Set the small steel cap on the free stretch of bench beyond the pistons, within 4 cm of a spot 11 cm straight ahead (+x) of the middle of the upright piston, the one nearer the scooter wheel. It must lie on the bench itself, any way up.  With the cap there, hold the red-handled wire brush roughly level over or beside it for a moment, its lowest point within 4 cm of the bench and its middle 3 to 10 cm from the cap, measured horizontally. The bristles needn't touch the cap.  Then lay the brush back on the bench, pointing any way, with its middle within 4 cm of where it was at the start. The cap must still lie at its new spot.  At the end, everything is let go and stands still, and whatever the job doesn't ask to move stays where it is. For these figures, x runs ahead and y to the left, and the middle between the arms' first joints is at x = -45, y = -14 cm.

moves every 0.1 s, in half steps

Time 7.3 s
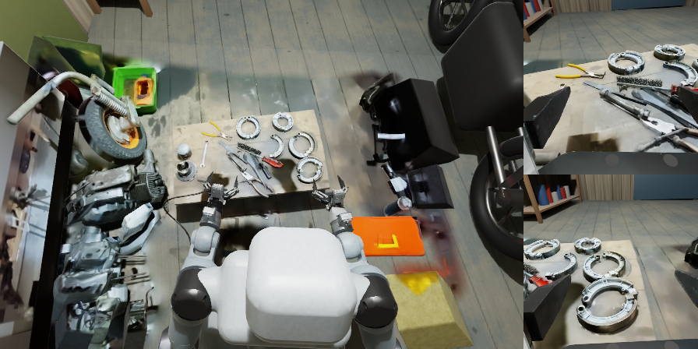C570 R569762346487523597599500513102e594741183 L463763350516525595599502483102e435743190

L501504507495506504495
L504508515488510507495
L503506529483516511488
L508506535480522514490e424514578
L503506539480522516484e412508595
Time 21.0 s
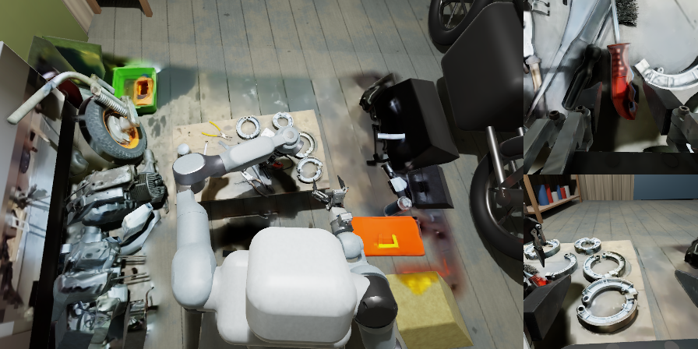C570 R569762346487523597599500513102e594741183 L511787375485597517554493584042e444704322

L512502493
L511502491500496500500
L515502490
L512504490499498498500
L512504490497496500500
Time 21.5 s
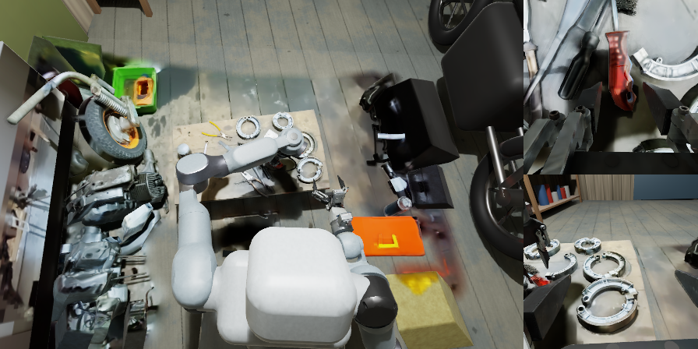C570 R569762346487523597599500513102e594741183 L514788373485597517552493585042e446705323

L512502493
L511500494
L505500496
hold
hold
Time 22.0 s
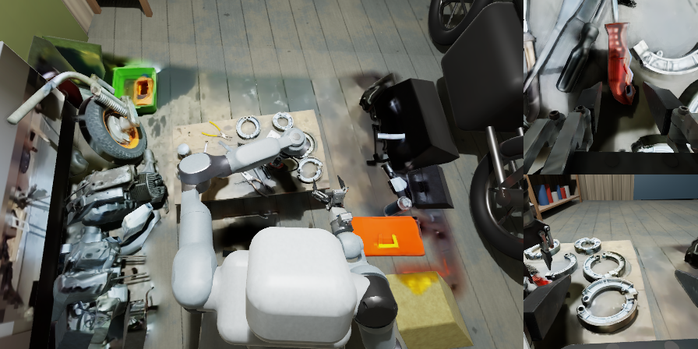C570 R569762346487523597599500513102e594741183 L516788372485597516551493586042e448705323

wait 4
L498520501
L495542504500502497500
L493552504
L488548505
L491534505
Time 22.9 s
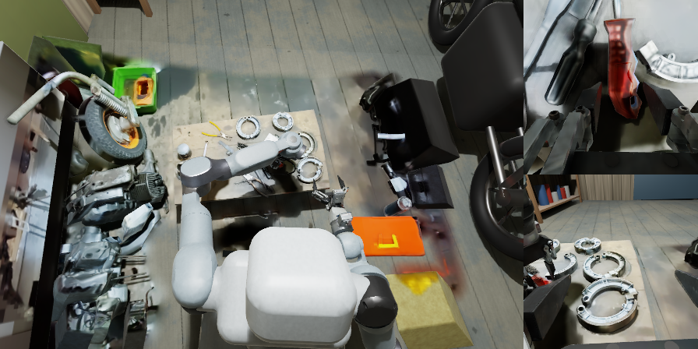C570 R569762346487523597599500513102e594741183 L515797373486598516551493586042e448709321

L494524502
L500512503500502500460
L501506502500502500460
L500502500500500500465
L500502500500500500465
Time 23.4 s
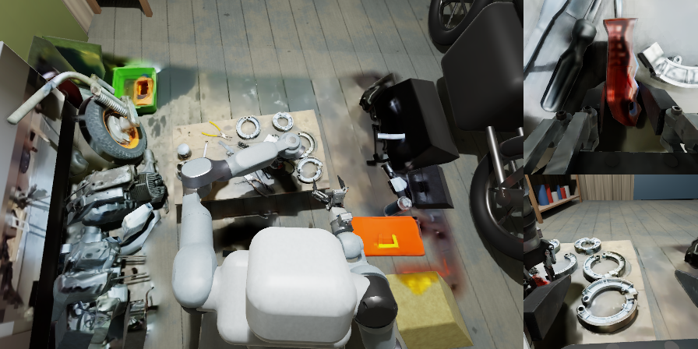C570 R569762346487523597599500513102e594741183 L514799374486598516551493585035e448710321

L500502500500500500465
L500476500
L500450500
L494436505
L486440509e481478505
L489466506
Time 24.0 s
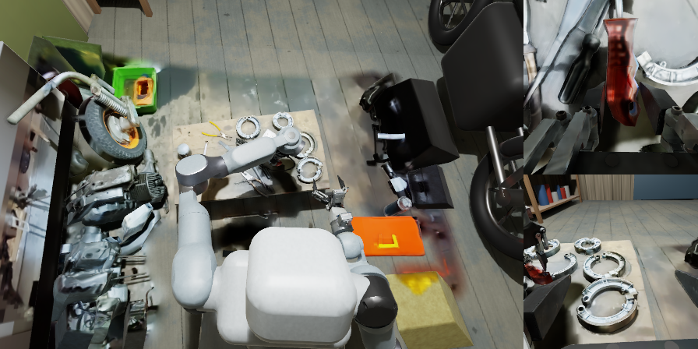C570 R569762346487523597599500513102e594741183 L513789374486598516551493586035e445706322

L500486503
hold
hold
L477498506
L456498513
L437498521
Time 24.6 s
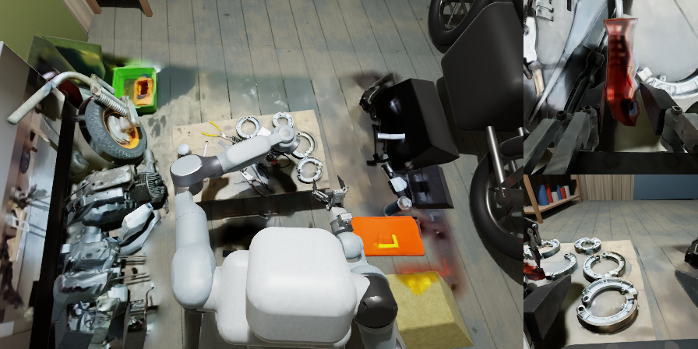C570 R569762346487523597599500513102e594741183 L507788376486598516552493585035e440706321

L434498521
L434498521501498502490
L437498521
L435498522
L429496524
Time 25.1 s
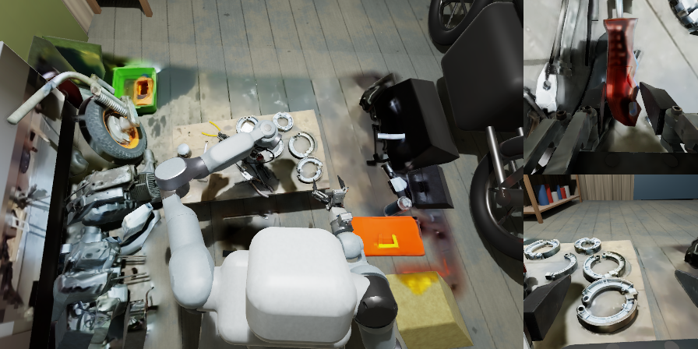C570 R569762346487523597599500513102e594741183 L489788381485598516551494586035e430704318

L457496514
L460498515502498499490
L447500518
L425500522
L457500514
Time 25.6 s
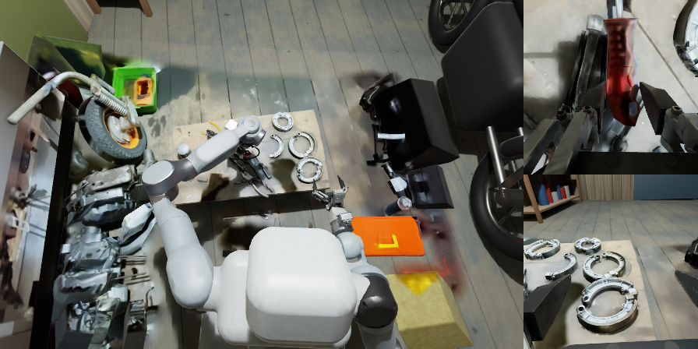C570 R569762346487523597599500513102e594741183 L476788385485597517550493586035e421703314

L459500516500496500490
L446502519
L424504524
L453504515e483510486
L457504514e486514486
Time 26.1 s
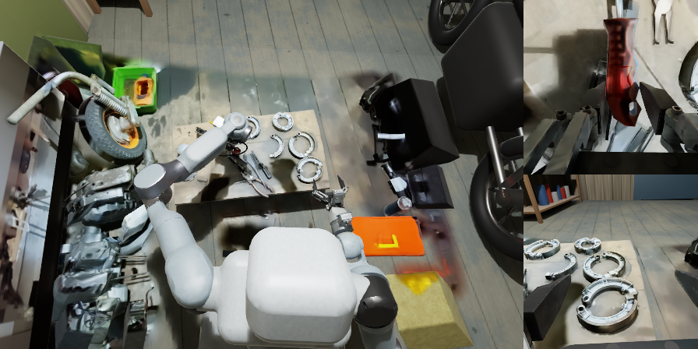C570 R569762346487523597599500513102e594741183 L464789389485597516550493586035e416703311

L446506516
L424506524
L453504515
L462504510
L460504512500498500490
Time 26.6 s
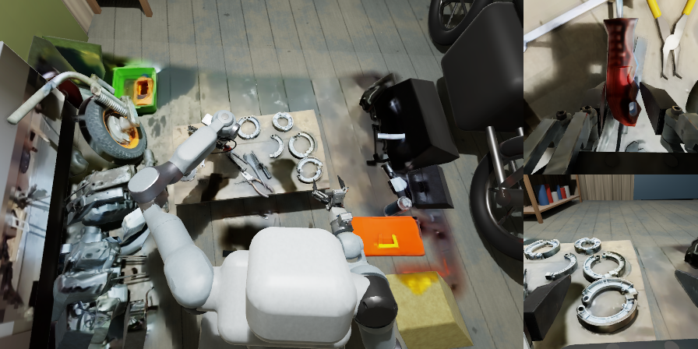C570 R569762346487523597599500513102e594741183 L452791393485598516550493586035e413704308

L450504515
L462504513e495512491
L470502511e495514491
L483502504
L483502504
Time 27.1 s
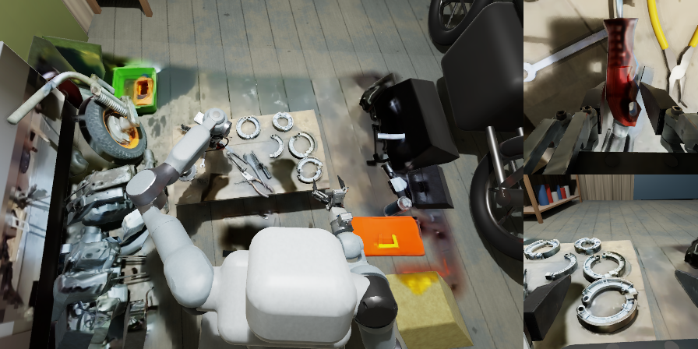C570 R569762346487523597599500513102e594741183 L444792395485598516549493587035e412705307

L483502504
L481502505
L482500507
L482500507
L482500507
